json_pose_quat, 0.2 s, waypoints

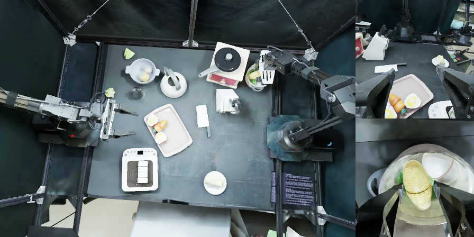R 289 -323 34, 6 1 -100, -100 -6 -6, 43. L -15 186 230, -5 -99 -9, -99 4 16, 62. Camera -159 23 1057, 20 1 -98, 7 -100 0
{"right": {"position": [0.289, -0.323, 0.034], "rotation": [0.026, -0.727, 0.686, -0.020], "gripper": 0.043}, "left": {"position": [-0.015, 0.186, 0.230], "rotation": [0.526, 0.549, -0.492, 0.424], "gripper": 0.062}}

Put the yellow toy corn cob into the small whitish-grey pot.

{"right": {"position": [0.286, -0.324, 0.083], "rotation": [0.028, -0.728, 0.685, -0.024]}, "left": {"position": [-0.016, 0.186, 0.230], "rotation": [0.526, 0.550, -0.492, 0.423]}}
